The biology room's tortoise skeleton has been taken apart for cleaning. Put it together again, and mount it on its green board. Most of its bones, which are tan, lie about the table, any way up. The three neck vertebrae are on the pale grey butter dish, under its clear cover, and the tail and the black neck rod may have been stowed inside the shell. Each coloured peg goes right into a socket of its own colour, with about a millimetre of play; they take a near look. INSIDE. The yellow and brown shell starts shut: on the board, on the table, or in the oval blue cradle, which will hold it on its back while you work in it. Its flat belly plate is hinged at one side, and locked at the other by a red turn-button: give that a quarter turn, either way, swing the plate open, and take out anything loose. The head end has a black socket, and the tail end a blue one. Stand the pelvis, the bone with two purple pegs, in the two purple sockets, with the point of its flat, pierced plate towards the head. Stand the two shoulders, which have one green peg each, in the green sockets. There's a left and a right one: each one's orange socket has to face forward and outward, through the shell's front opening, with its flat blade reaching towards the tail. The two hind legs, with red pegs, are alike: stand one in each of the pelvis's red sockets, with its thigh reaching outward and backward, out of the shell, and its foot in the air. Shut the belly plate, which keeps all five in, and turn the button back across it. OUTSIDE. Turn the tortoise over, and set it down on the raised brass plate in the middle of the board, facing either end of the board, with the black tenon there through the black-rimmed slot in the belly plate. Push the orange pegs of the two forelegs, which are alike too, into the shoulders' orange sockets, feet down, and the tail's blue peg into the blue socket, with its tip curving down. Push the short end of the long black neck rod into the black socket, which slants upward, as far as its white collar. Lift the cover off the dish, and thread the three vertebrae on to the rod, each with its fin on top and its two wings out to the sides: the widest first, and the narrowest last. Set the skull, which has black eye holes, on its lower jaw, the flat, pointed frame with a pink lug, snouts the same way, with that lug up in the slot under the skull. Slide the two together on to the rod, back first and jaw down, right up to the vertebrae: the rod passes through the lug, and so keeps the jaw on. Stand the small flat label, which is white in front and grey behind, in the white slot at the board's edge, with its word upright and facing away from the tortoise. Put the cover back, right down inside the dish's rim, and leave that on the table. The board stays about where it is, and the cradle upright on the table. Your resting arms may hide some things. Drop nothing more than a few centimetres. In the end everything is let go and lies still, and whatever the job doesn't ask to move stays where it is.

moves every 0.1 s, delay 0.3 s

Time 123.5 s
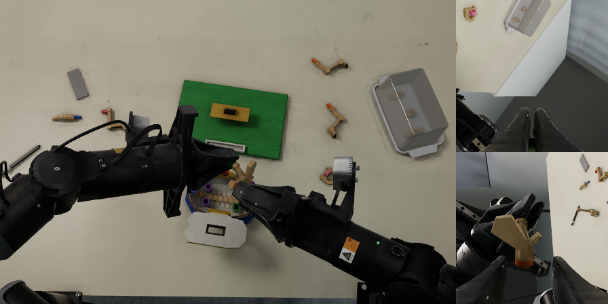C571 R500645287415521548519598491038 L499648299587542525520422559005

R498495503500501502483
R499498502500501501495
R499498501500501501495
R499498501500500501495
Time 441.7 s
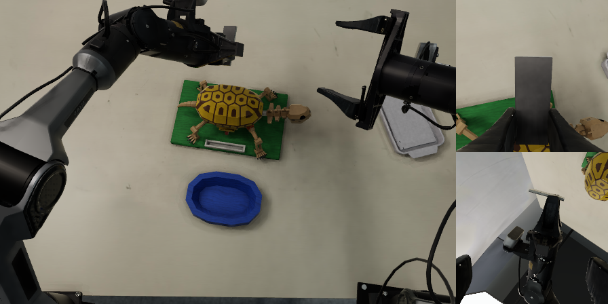C571 R533648340422535551477560423093 L499676357557575532581454464025

R495494501 L534447477512510489490
R496494500 L524455483509507491490
R497493500 L513464490507504493490
R497494500 L507470494506503495490
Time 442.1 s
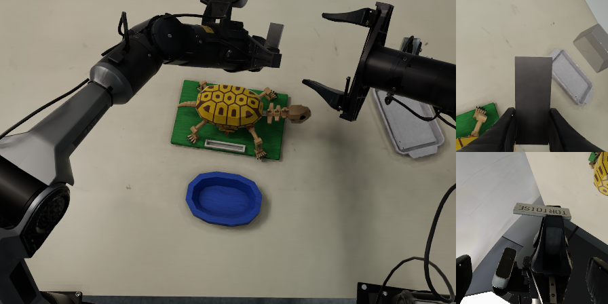C571 R529649343422534552475558423093 L516663349571563531568449447025

R497494500 L504472496505502496490
R498496499 L503474496505502497490
R498498499 L503474495505502497490
R499499498 L503475495504502497490
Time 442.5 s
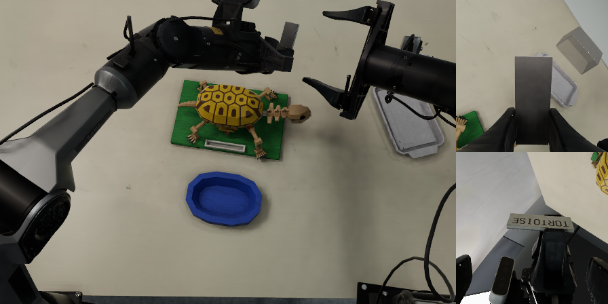C571 R529648343422534552474559423093 L520660346575559531564448444025

R499499498 L502479495504502497490
R499499498 L501487496502502498490
L501495497
L501500498
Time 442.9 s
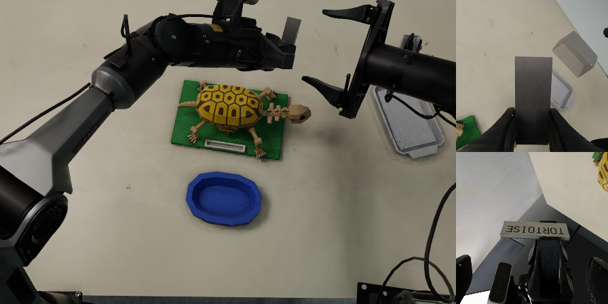C571 R529648343421533552474559423093 L520656346576557532563449442025

L501501498
L500502499
hold
hold
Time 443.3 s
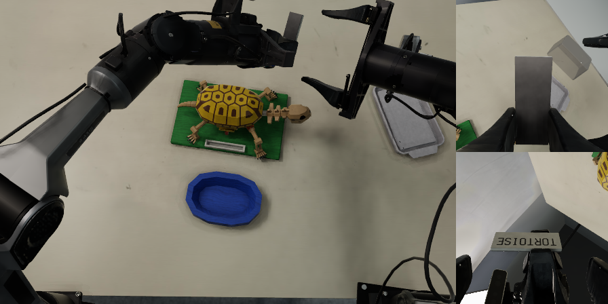C571 R529648343421533552474558423093 L520653346577555532562449440025

hold
hold
hold
hold
